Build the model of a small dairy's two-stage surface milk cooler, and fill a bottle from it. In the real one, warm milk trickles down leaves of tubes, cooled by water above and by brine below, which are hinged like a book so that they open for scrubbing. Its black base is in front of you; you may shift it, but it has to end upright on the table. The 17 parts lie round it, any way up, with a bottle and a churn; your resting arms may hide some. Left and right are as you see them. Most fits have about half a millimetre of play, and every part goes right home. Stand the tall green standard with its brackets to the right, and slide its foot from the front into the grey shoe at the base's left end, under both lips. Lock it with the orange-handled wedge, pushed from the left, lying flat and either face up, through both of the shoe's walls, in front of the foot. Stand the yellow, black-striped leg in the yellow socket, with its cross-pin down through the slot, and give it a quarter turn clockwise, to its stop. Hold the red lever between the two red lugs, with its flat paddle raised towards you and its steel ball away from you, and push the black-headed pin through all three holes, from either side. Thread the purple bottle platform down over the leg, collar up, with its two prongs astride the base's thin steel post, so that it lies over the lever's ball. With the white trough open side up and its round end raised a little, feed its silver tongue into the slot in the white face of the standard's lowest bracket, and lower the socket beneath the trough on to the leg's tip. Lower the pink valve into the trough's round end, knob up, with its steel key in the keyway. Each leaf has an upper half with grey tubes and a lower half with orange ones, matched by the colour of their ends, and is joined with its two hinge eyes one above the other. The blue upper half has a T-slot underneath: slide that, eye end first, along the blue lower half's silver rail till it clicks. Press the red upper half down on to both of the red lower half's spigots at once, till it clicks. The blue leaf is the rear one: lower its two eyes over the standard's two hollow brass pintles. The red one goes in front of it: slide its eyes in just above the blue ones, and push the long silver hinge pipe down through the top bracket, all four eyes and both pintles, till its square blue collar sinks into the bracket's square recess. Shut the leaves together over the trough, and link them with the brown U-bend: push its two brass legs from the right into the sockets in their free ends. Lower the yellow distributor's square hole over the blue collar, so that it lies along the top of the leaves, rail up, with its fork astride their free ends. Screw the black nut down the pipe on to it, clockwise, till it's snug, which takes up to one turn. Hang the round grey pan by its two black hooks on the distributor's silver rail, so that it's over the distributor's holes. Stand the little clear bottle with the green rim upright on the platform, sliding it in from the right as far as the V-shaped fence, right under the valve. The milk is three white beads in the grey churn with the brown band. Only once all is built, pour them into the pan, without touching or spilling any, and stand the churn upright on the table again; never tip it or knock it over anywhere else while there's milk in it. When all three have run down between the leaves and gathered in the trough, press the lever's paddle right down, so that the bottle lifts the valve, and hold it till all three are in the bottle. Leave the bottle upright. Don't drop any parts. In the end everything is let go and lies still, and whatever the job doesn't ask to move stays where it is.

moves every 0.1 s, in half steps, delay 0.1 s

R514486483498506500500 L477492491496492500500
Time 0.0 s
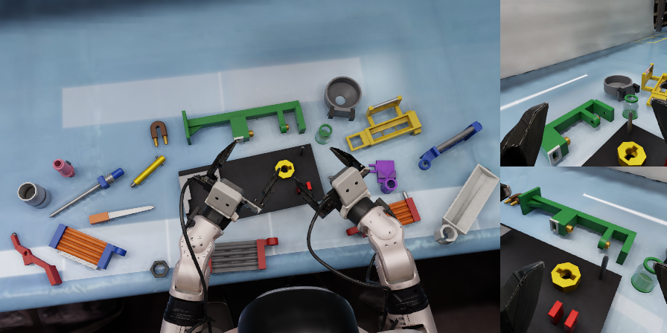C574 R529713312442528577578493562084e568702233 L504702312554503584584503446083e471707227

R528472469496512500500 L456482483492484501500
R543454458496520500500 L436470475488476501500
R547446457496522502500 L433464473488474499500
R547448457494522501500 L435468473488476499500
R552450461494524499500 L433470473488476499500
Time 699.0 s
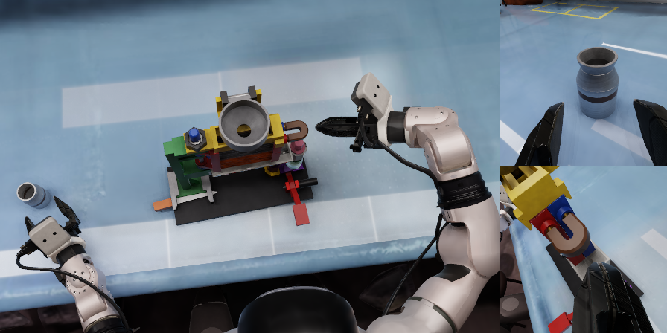C574 R528684319414546520538535586000e577665269 L402727293439527575577500563056e453700221

R496494498
R498496498
hold
hold
hold
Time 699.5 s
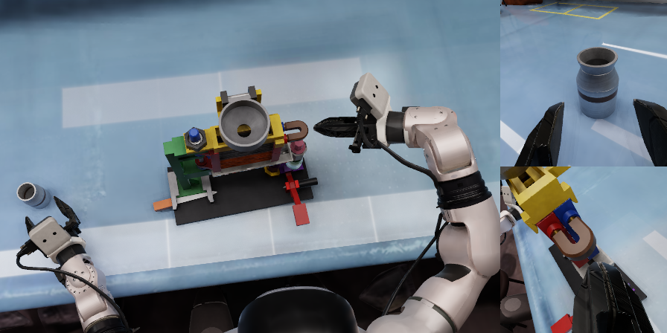C574 R527683318413545519537535586000e577665269 L402727293439527575577500563056e453700221

hold
R494500499
R488500497
R487500495
R487500495
R489502495
R488504497
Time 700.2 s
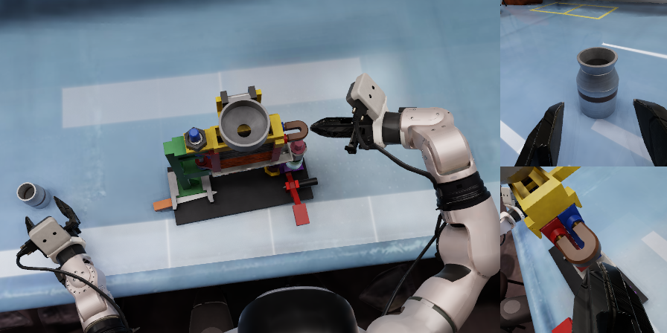C574 R525682318413545520538534586000e577665269 L402727293439527574577500563056e453700221

R488504497
R488504497
R489502495
R489502495
R491504493
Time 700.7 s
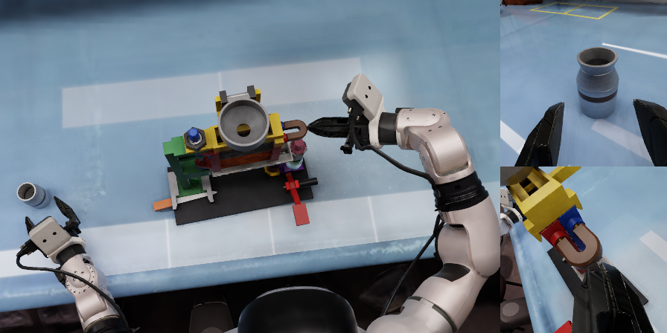C574 R524682318414546522539533586000e576665269 L402727293439527574577500563056e453700221

R491504493
R491502493
R491502493
R493502493
R492502495
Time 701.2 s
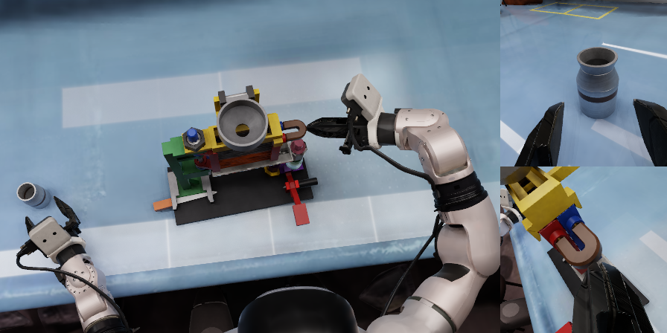C574 R524682318414546522539534586000e576665269 L402727293439527574577500563056e453700221

R494502495
R494500495
R496500498
R496500498
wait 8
R508500501
R516500504
R521502506
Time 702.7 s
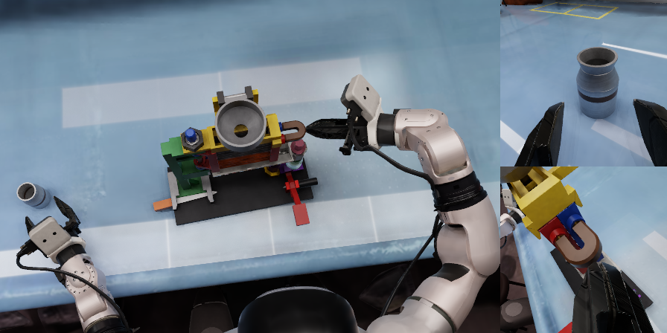C574 R524682317413545519537535586000e576665269 L402727293439527574577500563056e453700221

R525502511502504496500
R527498513505506494500
R531500515505508494500
R532502518505508494500
R532502518505508494500
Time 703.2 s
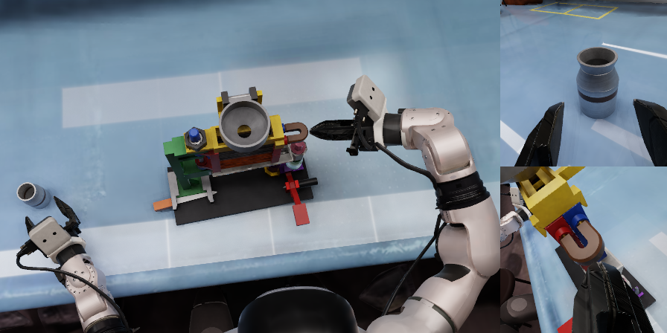C574 R525682317411543516534537587000e577665269 L402727293439527574577500563056e453700221

R529504515503508494500
R523502515503508494500
R519500514503508494500
R519500514505508492500
R517502512505508492500
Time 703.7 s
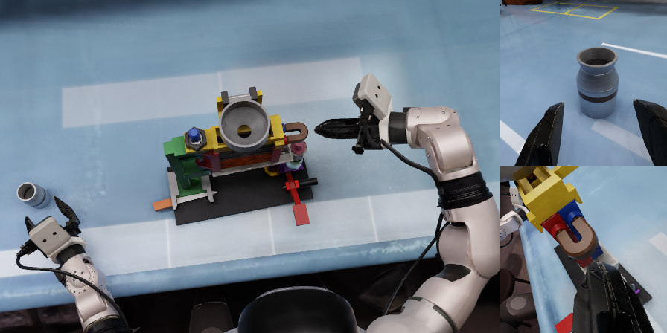C574 R527682317411543517534537586000e577665269 L402727293439527574577500563056e453700221

R517502512503508492500
R511502509502506496500
R509500507
R506500505
R504500502
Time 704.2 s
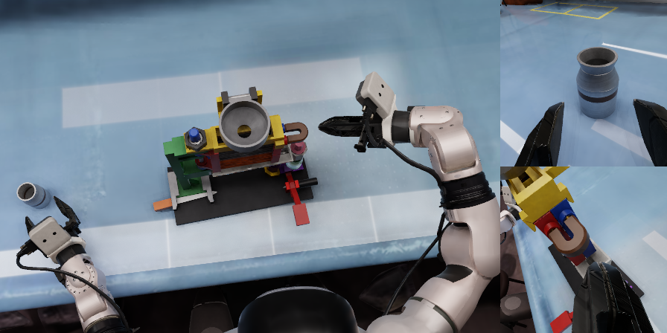C574 R529682319413545520537535586000e577664269 L402727293439527574577500563056e453700220

hold
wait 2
R499498492505490489500 L529500495498514500500
R496494481510478479500 L557500490496530502500
R495496475515470471500 L583494493498542502500
R495500473513470469500 L589488498500546502500
